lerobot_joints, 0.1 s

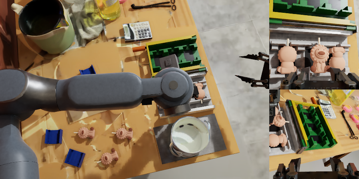R joints -96 -14 49 103 43 10 -32, 508 -269 138, 48 60 -64, 86 -16 49, 55. L joints 155 72 -119 -103 -162 -10 -74, 439 -112 57, 26 -23 -94, 17 -94 28, 38. Camera 158 -8 868, 35 8 -93, 3 -100 -7
{"right_j1.pos": -96.1, "right_j2.pos": -14.2, "right_j3.pos": 48.6, "right_j4.pos": 102.9, "right_j5.pos": 42.7, "right_j6.pos": 9.9, "right_j7.pos": -32.1, "right_grip.pos": 53, "left_j1.pos": 155.0, "left_j2.pos": 72.4, "left_j3.pos": -118.5, "left_j4.pos": -102.7, "left_j5.pos": -161.5, "left_j6.pos": -10.2, "left_j7.pos": -73.5, "left_grip.pos": 37}

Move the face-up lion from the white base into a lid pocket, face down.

{"right_j1.pos": -92.7, "right_j2.pos": -11.0, "right_j3.pos": 47.3, "right_j4.pos": 109.9, "right_j5.pos": 34.2, "right_j6.pos": 3.7, "right_j7.pos": -25.6, "right_grip.pos": 52, "left_j1.pos": 154.9, "left_j2.pos": 69.8, "left_j3.pos": -120.9, "left_j4.pos": -103.0, "left_j5.pos": -161.8, "left_j6.pos": -5.9, "left_j7.pos": -69.0, "left_grip.pos": 0}
